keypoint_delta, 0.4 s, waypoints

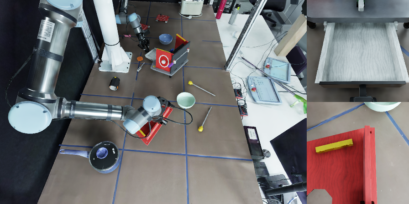R 42 908 480, 14 97 21, 83 0 -55, 9. L -48 988 1277, 40 85 -35, -66 0 -75, 27. Camera 1024, 1 82 57, 100 -1 0

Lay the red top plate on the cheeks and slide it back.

R500500500508500495492500505 L501500499493499489510500508
